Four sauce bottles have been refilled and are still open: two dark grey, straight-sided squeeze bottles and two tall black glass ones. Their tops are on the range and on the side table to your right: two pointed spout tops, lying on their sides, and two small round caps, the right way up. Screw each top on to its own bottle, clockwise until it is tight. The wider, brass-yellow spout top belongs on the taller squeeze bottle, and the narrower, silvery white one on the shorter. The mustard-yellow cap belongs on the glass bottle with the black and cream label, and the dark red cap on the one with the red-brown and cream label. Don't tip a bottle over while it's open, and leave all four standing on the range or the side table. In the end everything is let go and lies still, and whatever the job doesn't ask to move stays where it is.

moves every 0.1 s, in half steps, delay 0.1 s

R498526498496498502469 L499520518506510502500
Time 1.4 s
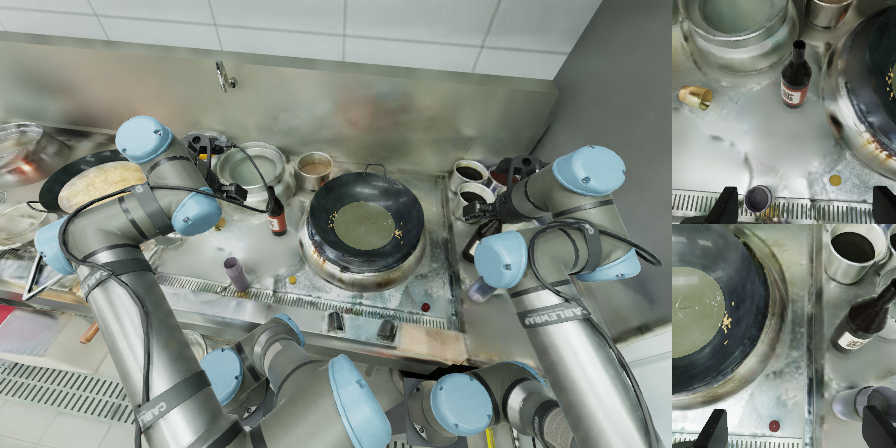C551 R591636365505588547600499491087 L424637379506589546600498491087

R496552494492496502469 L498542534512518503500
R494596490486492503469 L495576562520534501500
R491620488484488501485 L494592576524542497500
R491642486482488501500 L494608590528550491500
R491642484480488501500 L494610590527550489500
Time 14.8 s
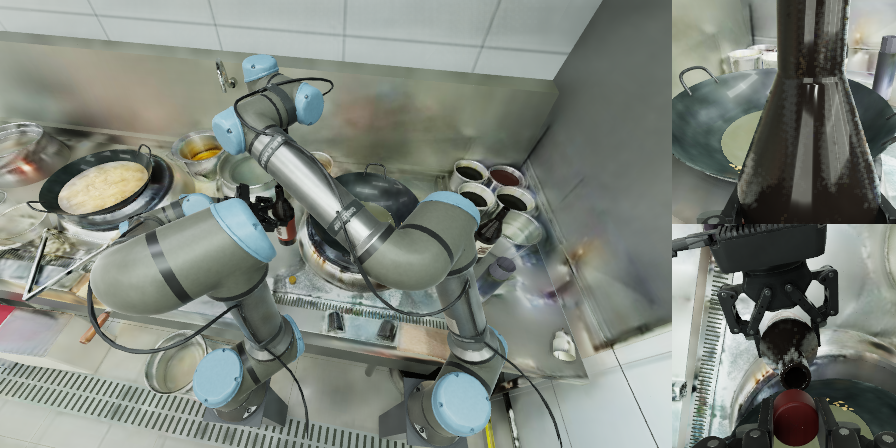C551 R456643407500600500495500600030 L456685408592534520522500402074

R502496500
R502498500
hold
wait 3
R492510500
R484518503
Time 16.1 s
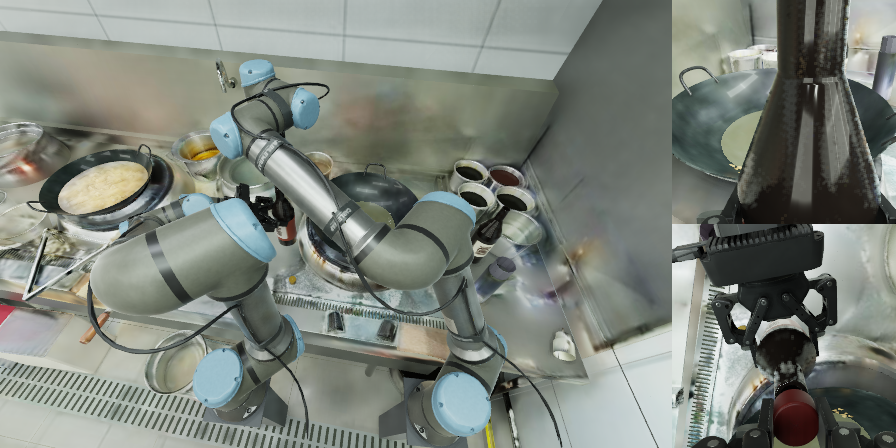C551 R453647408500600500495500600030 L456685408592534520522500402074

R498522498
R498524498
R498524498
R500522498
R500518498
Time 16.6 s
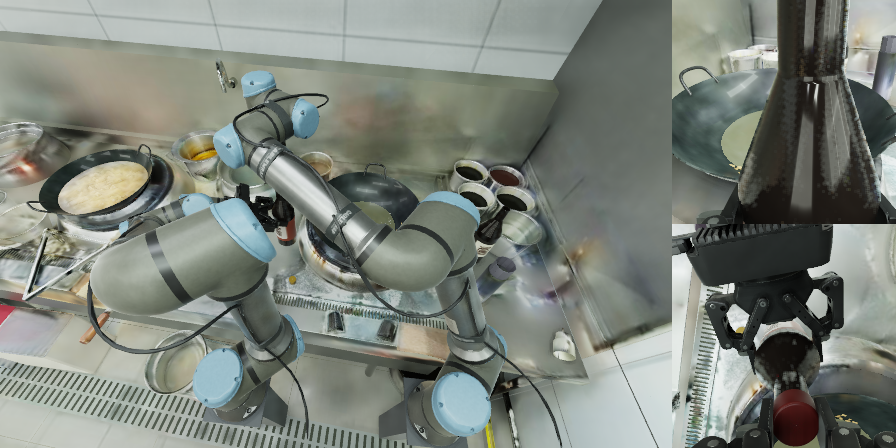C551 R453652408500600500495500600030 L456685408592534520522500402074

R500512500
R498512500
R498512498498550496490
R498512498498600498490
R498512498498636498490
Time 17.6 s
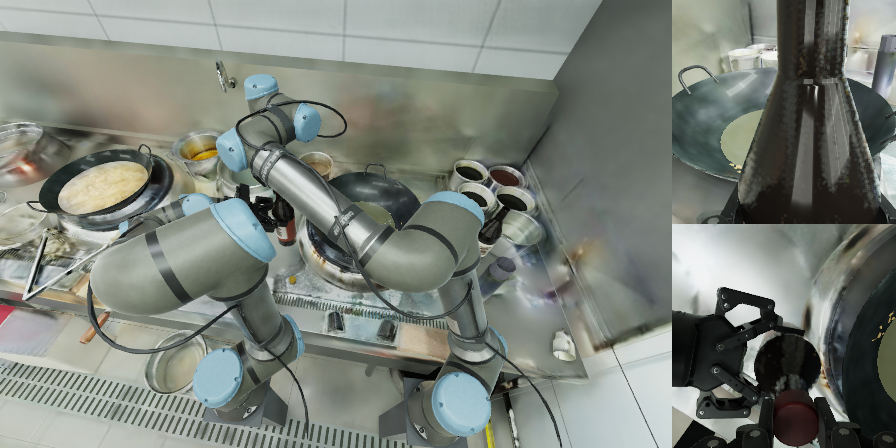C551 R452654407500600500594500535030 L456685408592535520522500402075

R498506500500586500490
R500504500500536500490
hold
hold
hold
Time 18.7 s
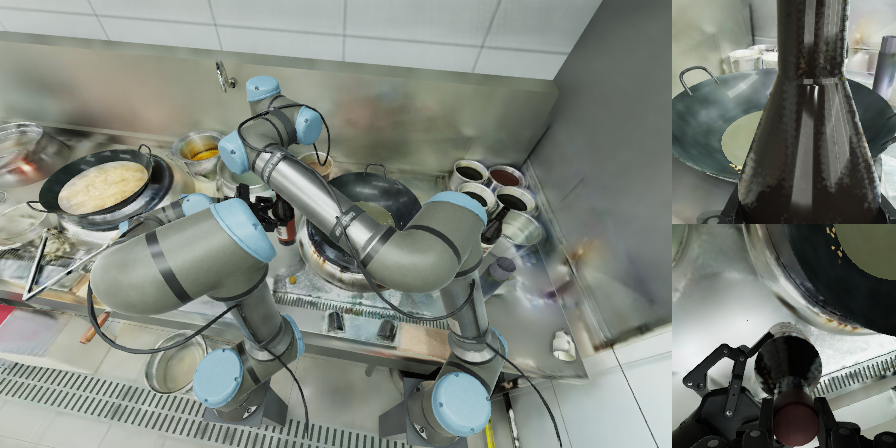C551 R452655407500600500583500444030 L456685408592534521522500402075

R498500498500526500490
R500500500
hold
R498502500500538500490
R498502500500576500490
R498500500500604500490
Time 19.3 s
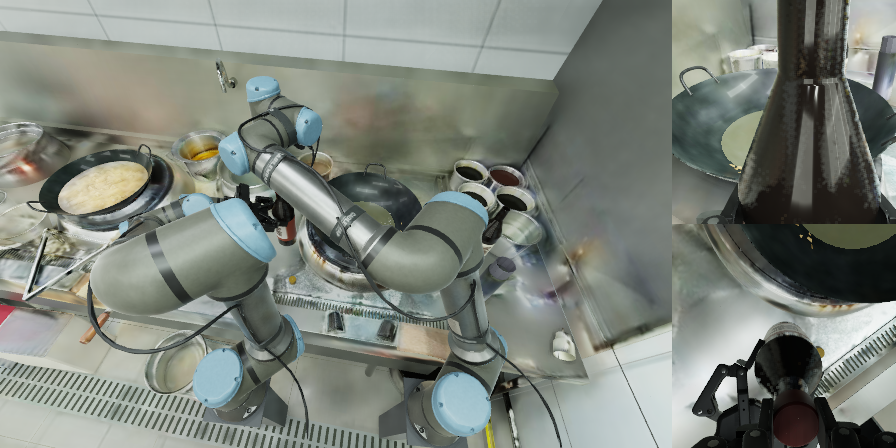C551 R452655407500600500561500421030 L456685408592534521522500402075

R500500500500602498490
R500500500500564500490
R500500500500526500490
hold
hold
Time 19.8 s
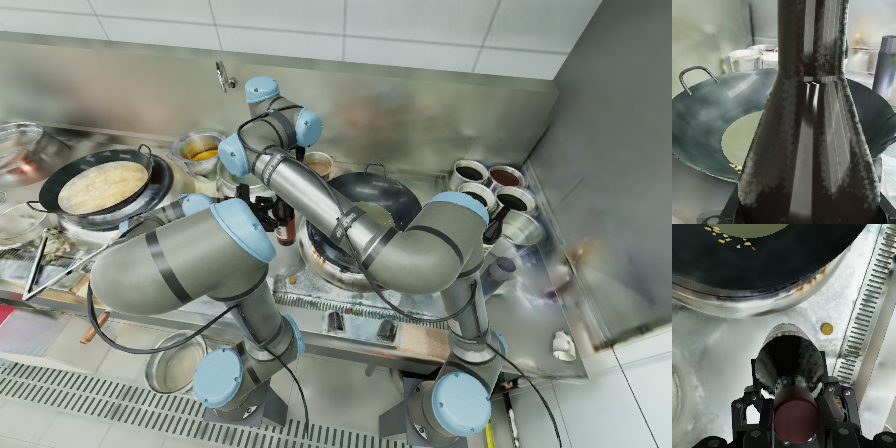C551 R452655408500600500512500401029 L456685408592534520522500402074

hold
R498500500500544500490
R498500500500588500490
R498500500500576500490
R498500500500532500490
hold
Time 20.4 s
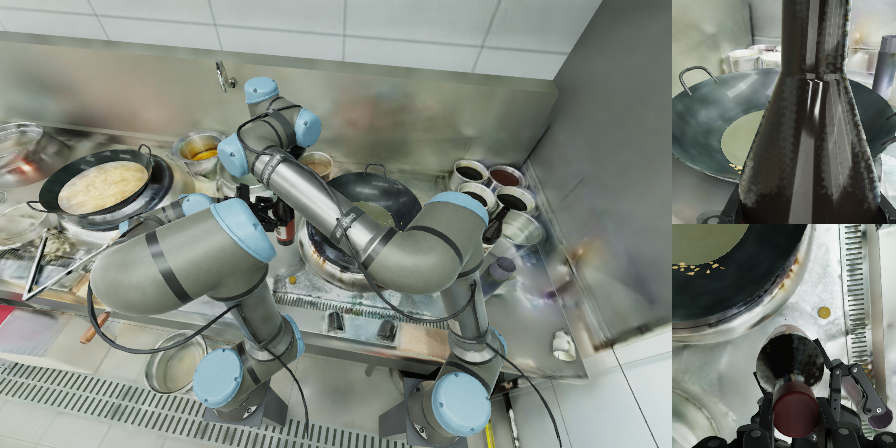C551 R452655408500600500474500403029 L456685408592534520522500402075

hold
R498496498
R498490498
R500490500
R500492500
R500494500
R500494500
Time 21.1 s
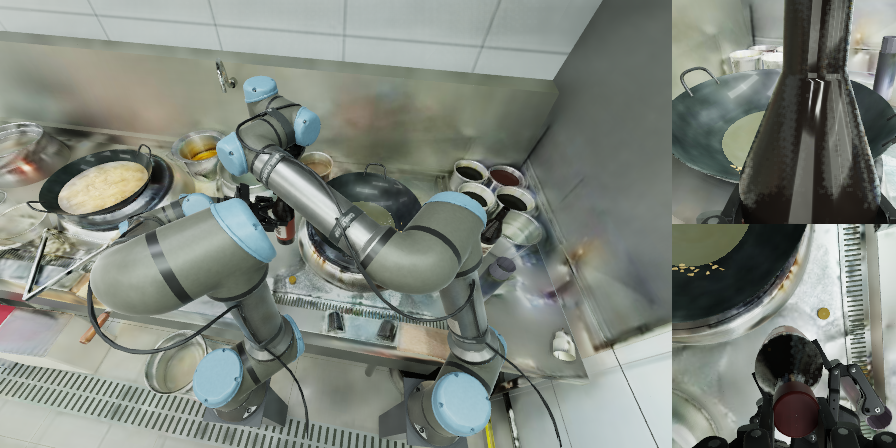C551 R452654408500600500474500404029 L456685408592534521522500402075

R500494500
R500494500
R500494500
R500494500
R500494500
R500494500
R500494500
R500494500
R500494500
R494496502
R490500502 L500504498
R490502502500500500528 L500504496
R494502502500500500528 L502506496
R496472502500500500540 L502504496
R500446502500500500540
R539450486500490498539
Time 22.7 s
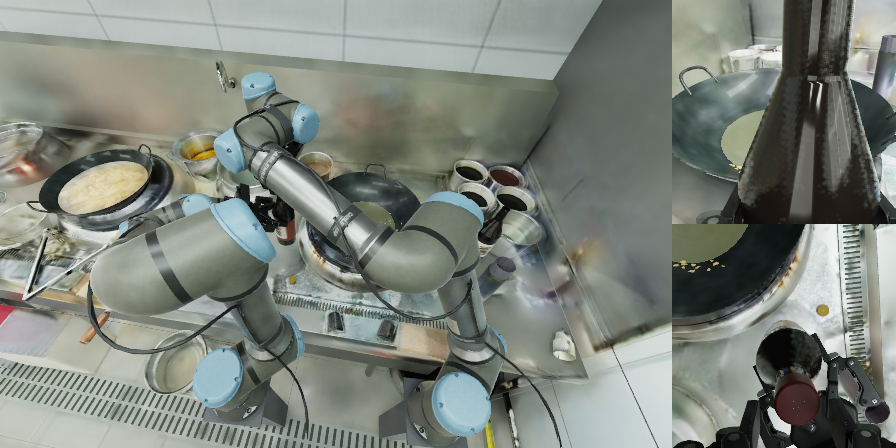C551 R451650408500600500474500403055 L456685408592534521522500402075

R579476470500482498526
R618514454500474496513 L475504517
R628534452500472496500 L449508532
R636554448500470496500 L419530562
R638552447500470496500 L412550578
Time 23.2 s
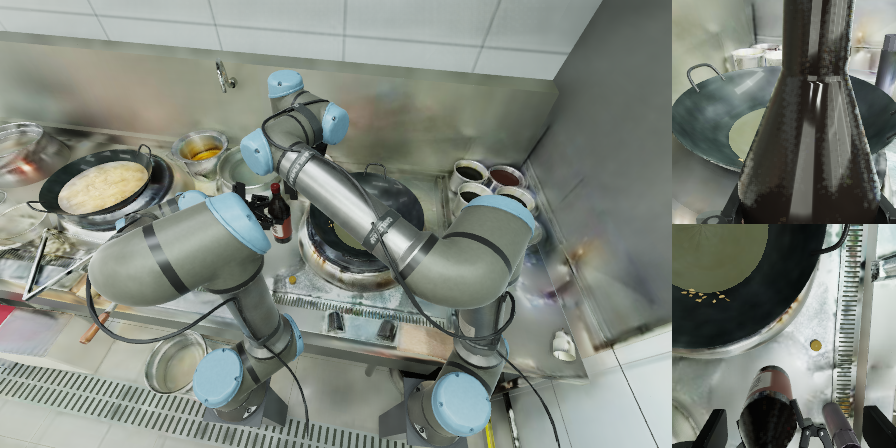C551 R471649400502600500490500400088 L450686412592534520522500402075

R638552445500470498500 L418578592
R636550446500470496500 L434590593500498500490
R636548446500472498500 L459600596
R636548446500472496500 L475600603
R638548445500474498500 L506592594
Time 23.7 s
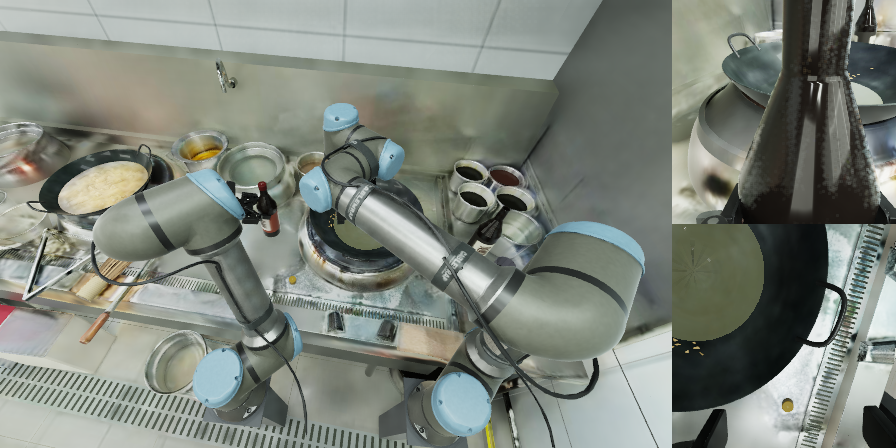C551 R502660387503600501514500401088 L435705433592534521523500403075

R635548444500474498500 L526582583
R637546443500474498500 L528564551
R635546442500474498500 L513554529
R637544443500474498500 L504528508500500500514
R635544442500476498500 L502510504500500500512
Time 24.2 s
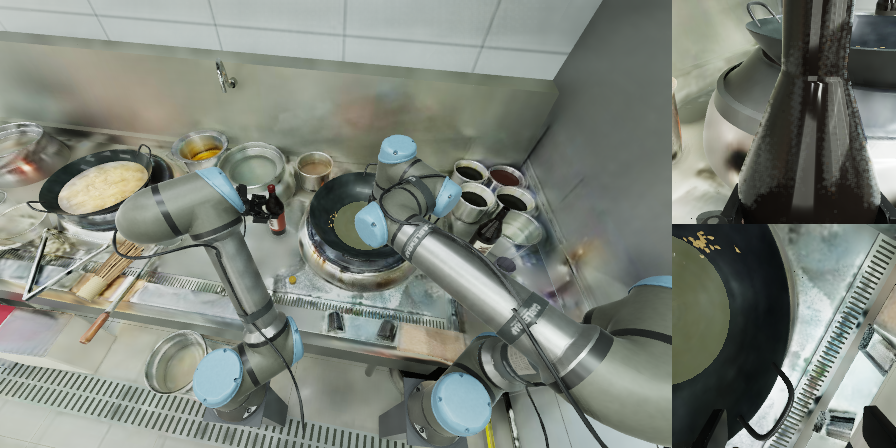C551 R533670374504600501535500406088 L438721446592534521523499403075

R637544441500476498500 L500498500500502500512
R637544441502476498500 L500498500500500500509
R637544441500476498500 L474490493
R635544442500476498500 L447484486
R637544441498476500500 L406470468502508500500
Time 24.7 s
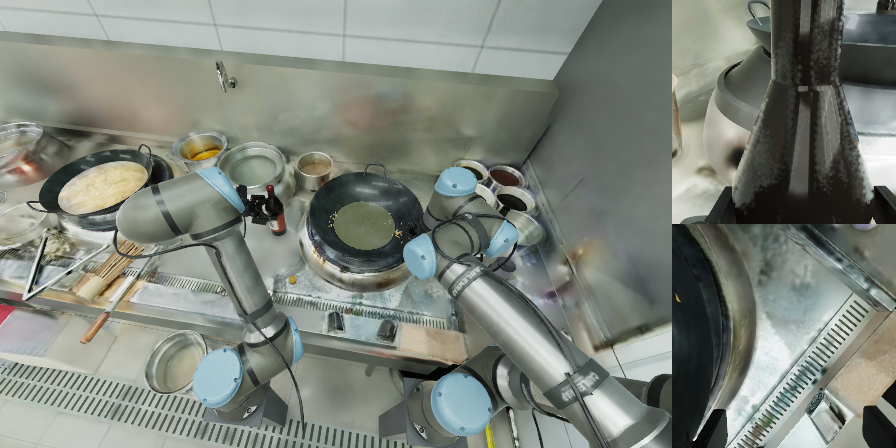C551 R564679360505600503552500415088 L436721446592534521523499403087

R637544441500476502500 L388466453502514500500
R637544441498478502500 L406494410502542500500
R635546442498480502500 L438530377500564500500
R635546444494480500500 L451546356500578500500
R637546443494480498500 L443542357500574498500
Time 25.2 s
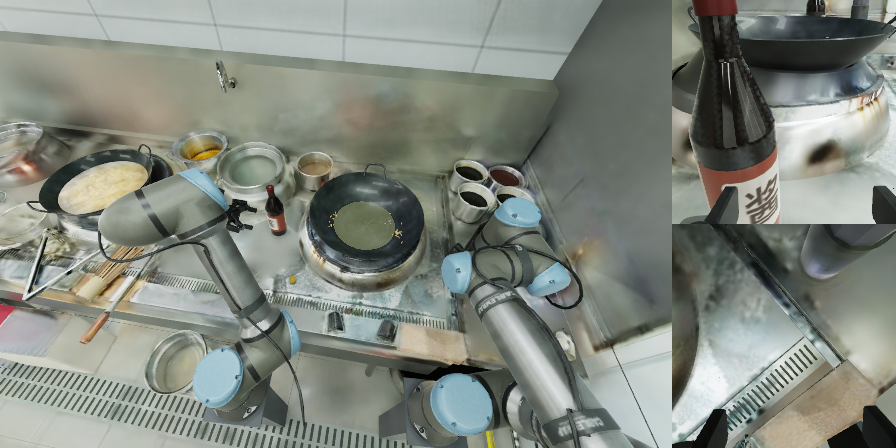C551 R596688347503600503567500426088 L417720428594534494494500400087

R638548445488480493500 L435538359500570498500
R639548443485480487500 L435538359500570498500
R639548443479480483500 L440534369500564500500
R639548443477482481500 L446532378500562500500
R640548445475484481500 L461524406500548500500
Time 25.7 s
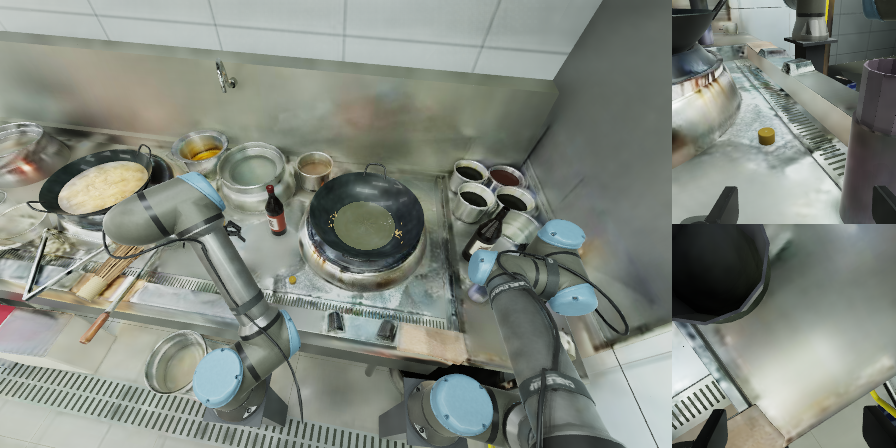C551 R627698335511599494577487438088 L403729396577534446443500418087

R640546447475484481500 L469520427500538500500
R640546447477486485500 L484510463500518500500
R640548447477486489500 L493502486500508500500
R630544452482488497500 L500496500
R620542456482488501500 L500496500
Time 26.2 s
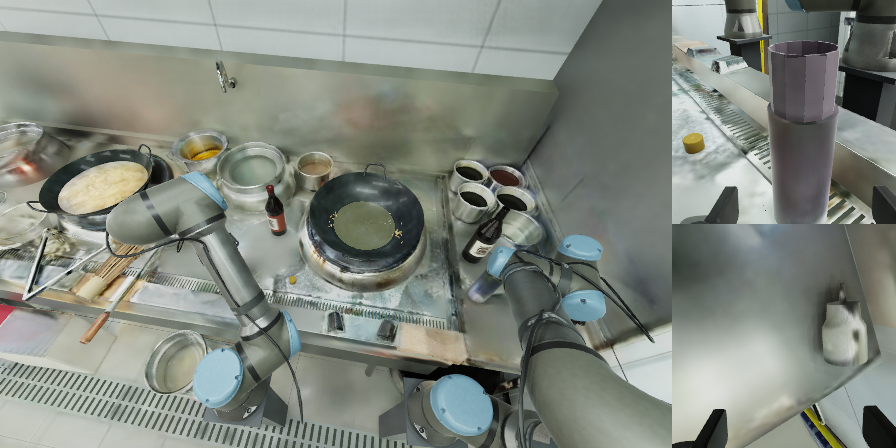C551 R659708323525595479581468452088 L398733385564534431427500432087

R592532466488492505500
R571528473490494504500
R535516484
R516510493
hold
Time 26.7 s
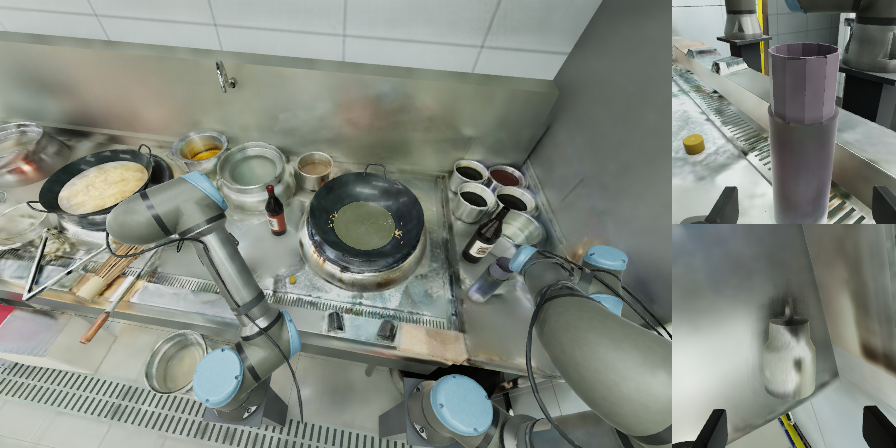C551 R676714317524593473585466459088 L399732384564534431427500432087

hold
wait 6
R506524492500500500482 L511506485
R511546483500500500482 L525510471
R515568477500500500483 L538516454
R517570479 L544518448
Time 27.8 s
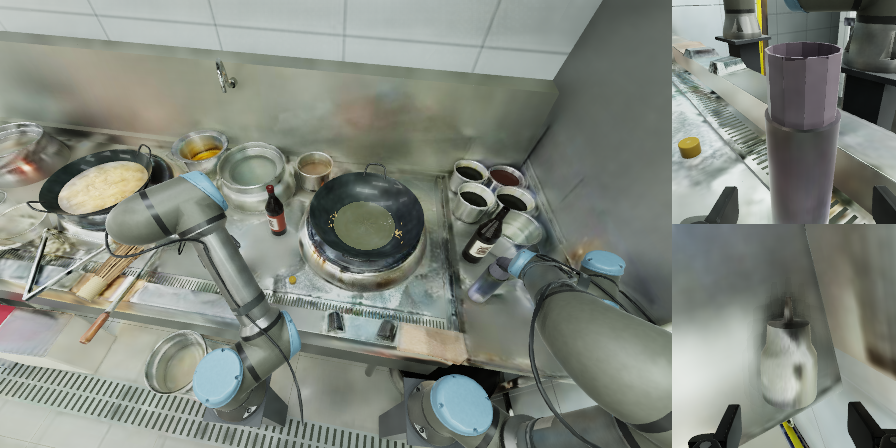C551 R678719315524593473584466459071 L401733381564534431427500432087

R517572481 L546522448
R519570481 L546524450
R515560485 L536520462
R513550487 L529514471
R506526494500498500460 L513508487
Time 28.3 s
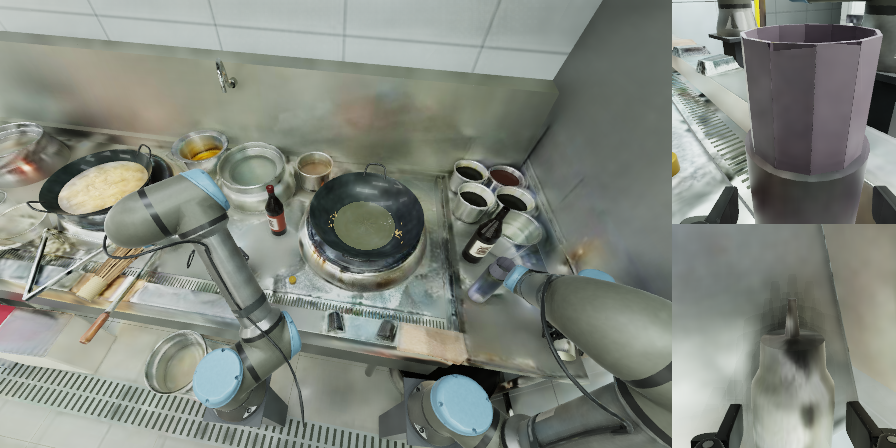C551 R682734312524593473584466459070 L410738371564534431427500432087

R502510496500498500460 L506504494
R498500498500500500460 L500500500500500500460
R500500500500500500460 L500500500500500500460
R500500500500500500460 L500500500500500500460
R500500500500500500460 L500502500500500500460
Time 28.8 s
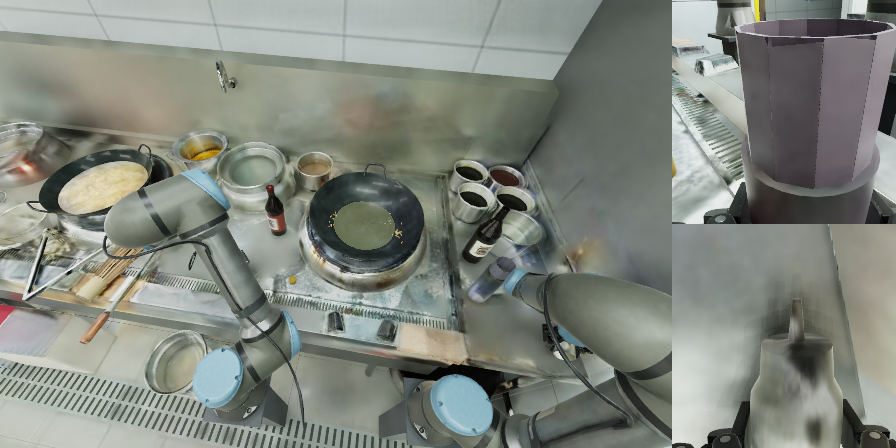C551 R682737311524593473585466459056 L411738369564534431427500432062

L500502500500500500460
L500502500500500500460
L500500500500500500460
hold
R486474505 L506484500500498500490
R475448511500498500490 L510468500500496500490
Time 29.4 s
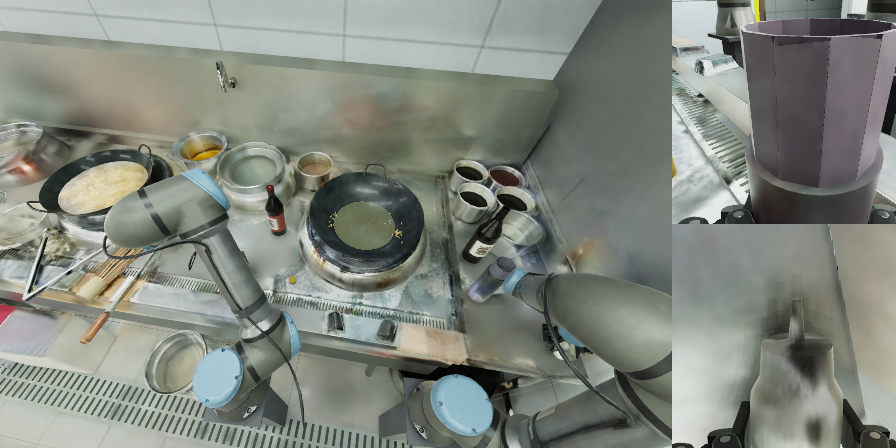C551 R682736311524593473585466459056 L412738369564534431427500432054

R433428525512486495490 L540450502500484500490
R401430533520476491490 L566444503500472500490
R368444540531466488490 L598442505500460500490
R360458543533462488490 L610446505500454500490
R354466545536460496490 L618448506500452500490
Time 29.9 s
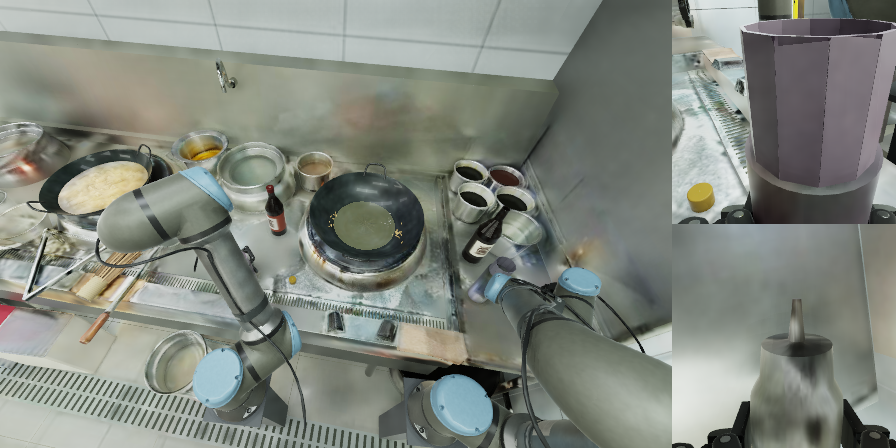C551 R663723317532594490589466468056 L425728370576534444441500420054

R354462549532458504490 L618448506500452500490
R356458551531458517490 L617446508500452500490
R354458551531456523490 L618446506500452500490
R356454551529456529490 L618446506500452500490
R356454553529456531490 L618448506500452500490
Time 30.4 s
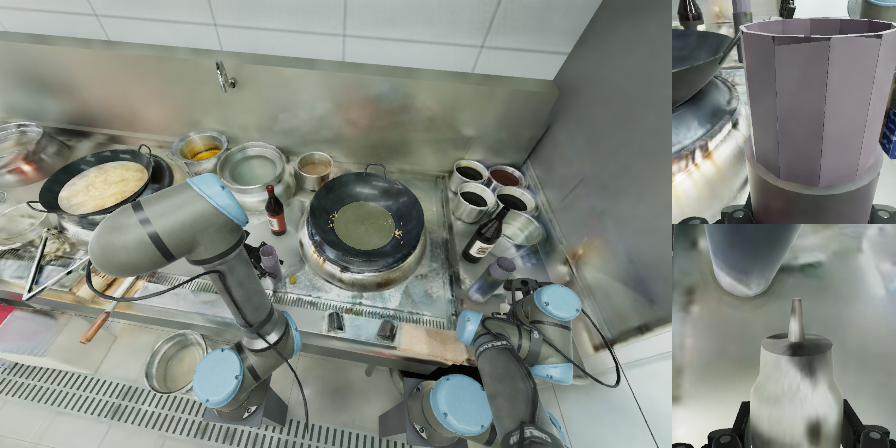C551 R629714328521595525598480492056 L452716372591534477476500403054

R358452553525456531490 L614450507500452500490
R358450553523456527490 L610450507500454500490
R358448553519456519490 L596456505500460500490
R361446557517458513490 L584462506500466500490
R361446557514462507490 L562472503500474500490
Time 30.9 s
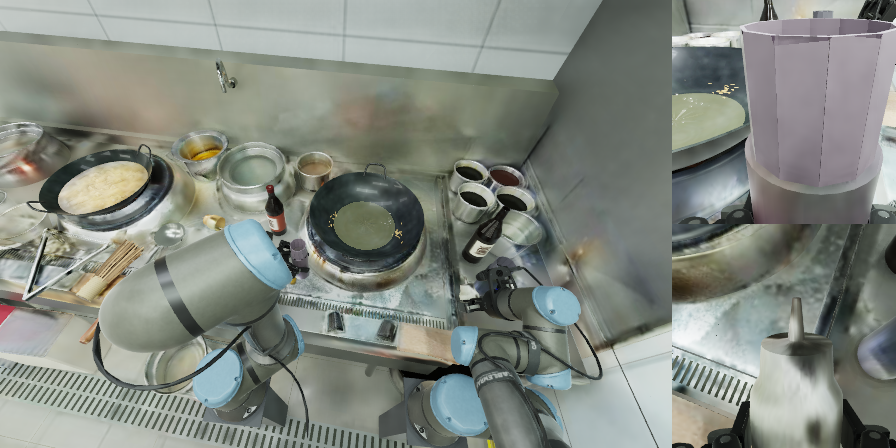C551 R597703340490589544597499525056 L477705373593534510511500401054

R361446557512466505490 L550478502500480500490
R360446555512470505490 L524488501500490500490
R362446555512472507490 L510496502
R362444555512476507490 L500500500
R363444557510478506490
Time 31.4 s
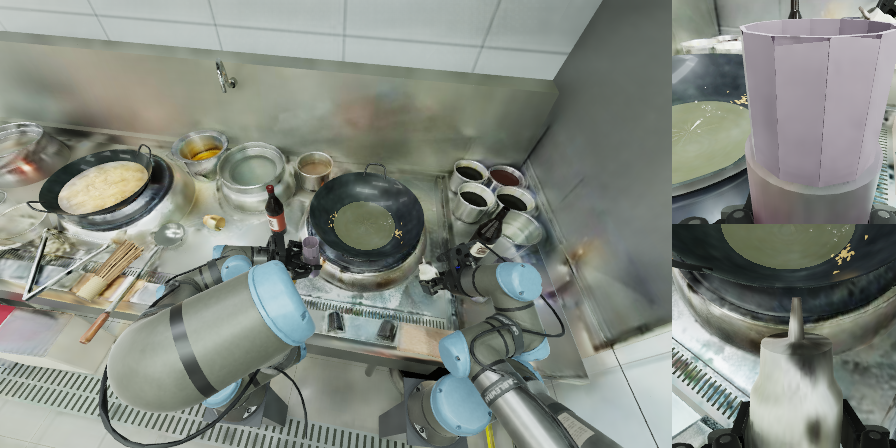C551 R565691353473584548587500549056 L485701374592534521522500402054

R361446557510480506490
R361446557510482508490
R362448555510484508490
R363446557508486508490
R363446557508488508490
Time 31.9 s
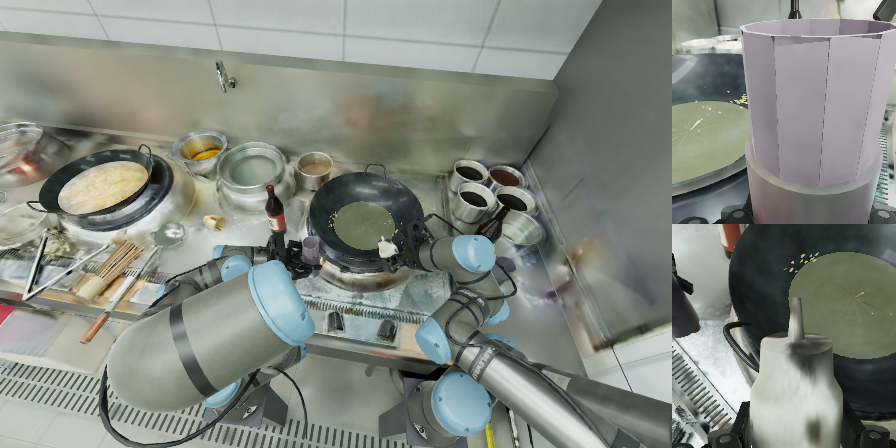C551 R534678366462578550579500561056 L485701374592534521522500402054

R361446557508488508490
R372450550508490508490
R382456548508492508490
R412466536506496506490
R431474527504496504490
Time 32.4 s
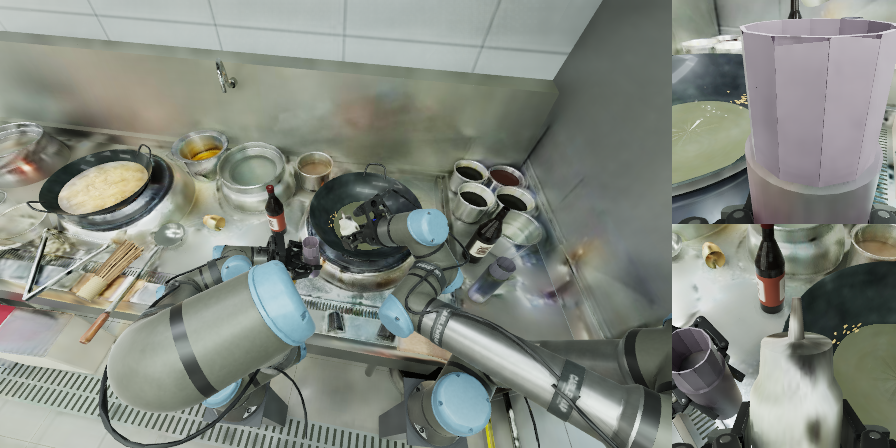C551 R505667378453572551574500567056 L485701374592534521522500402054

R467484514
R484492505
hold
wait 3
R474502495515500513490
R447504488531500529490
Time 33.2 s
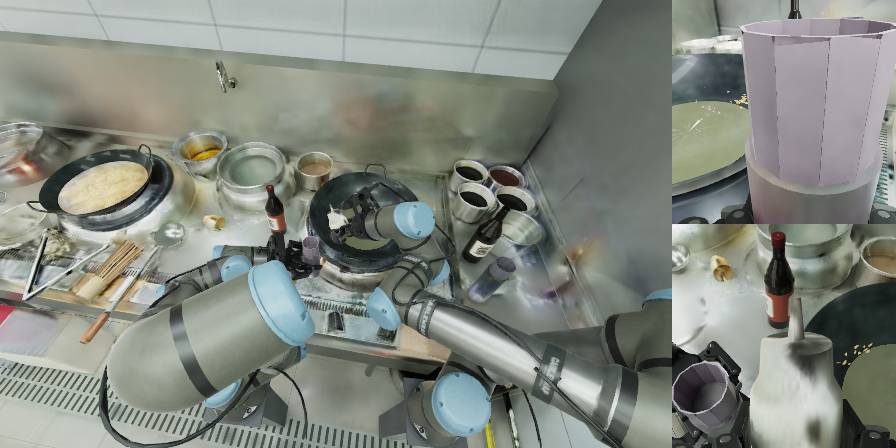C551 R498665380451570552573500568056 L485701374592534521522500402054

R429508481542500538490
R429508481542500538490
R431508483540500536490
R435510483538500536490
R445508485531500531490
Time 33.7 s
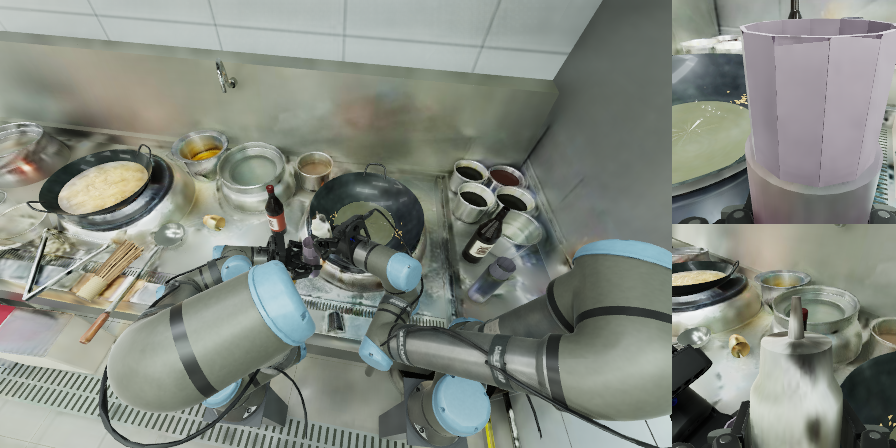C551 R483665377436534569573500568056 L485701374592534521522500402054

R453508486527500525490
R474512491515500513490
R490520496506500504490
R500522500
R500524500
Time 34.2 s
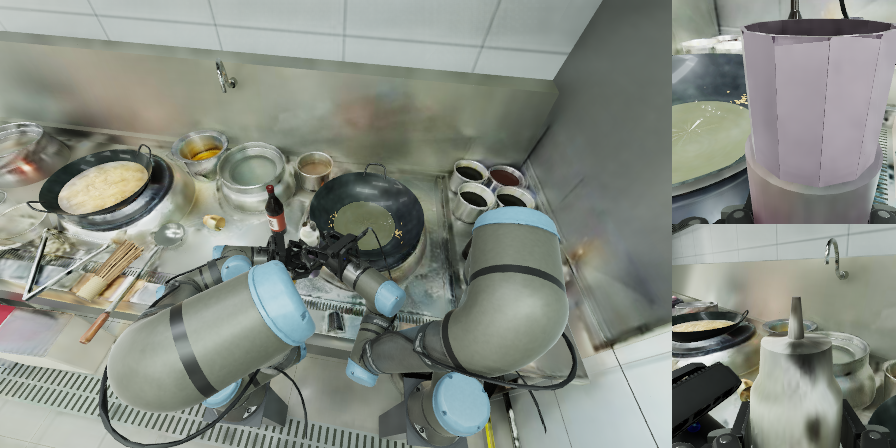C551 R475668374432514572573500568056 L485701374592534521522500402054

R502530500
R502534500
R500540500
R500538500
R500534500
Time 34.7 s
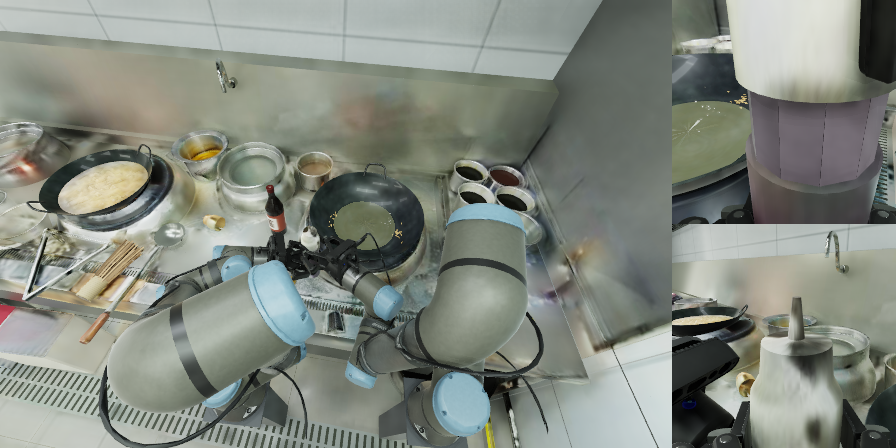C551 R475674375433514572573500568056 L485701374592534521522500402054

R502528500
R502518500500500500516
R502512500500500500516
R502506500500500500516
R500504500500500500512
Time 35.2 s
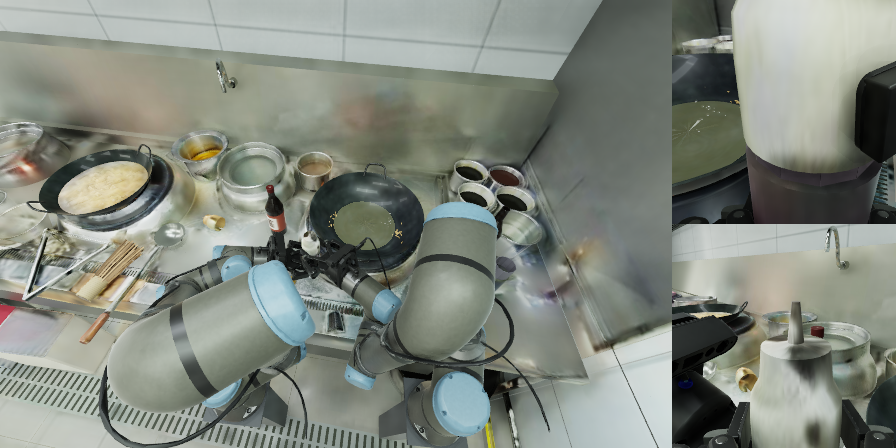C551 R475679375432514572573500568066 L485701374592534521522500402054

R500498500485500487500
R502496498473500473500
R504486498464500466500
R504488498464500468500
R502486500462500466500
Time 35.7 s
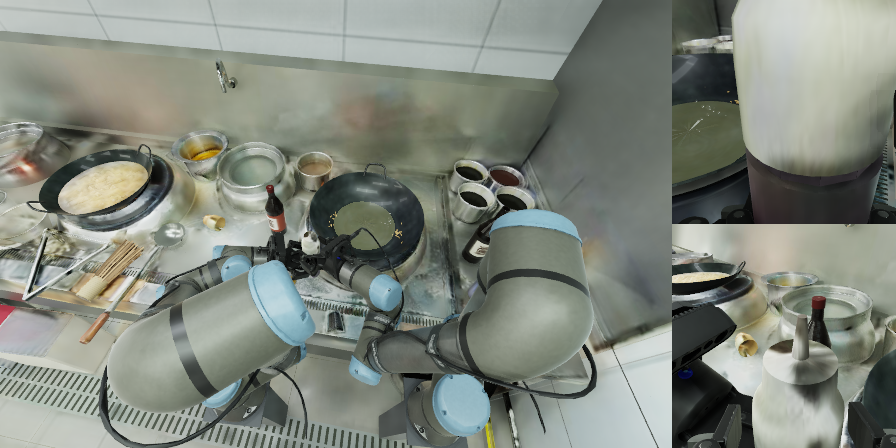C551 R476678374437537568573499568072 L485701374592534521522500402054

R504488500460500464500
R504486498456500460500
R504486498452502458500
R504482496448502452500
R506482498446500451500
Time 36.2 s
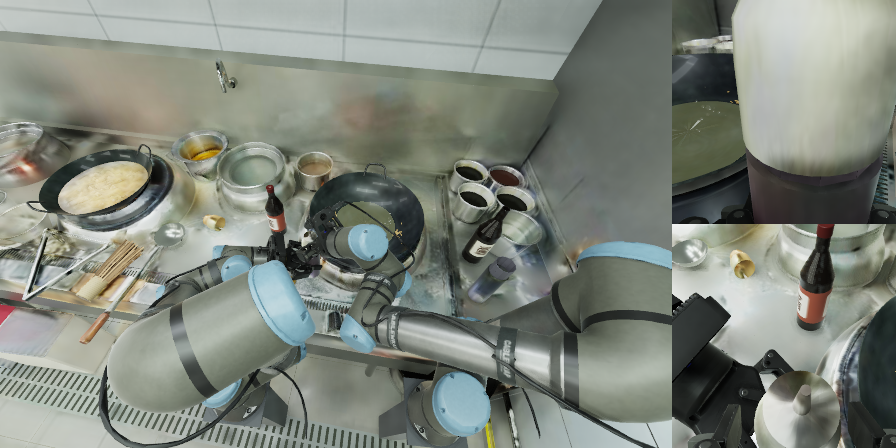C551 R476676374455575548573500568072 L485701374592534521522500402054

R506482496441500447500
R506484496439500443500
R506484496445500449500
R506486498454500456500
R504494500475500477500
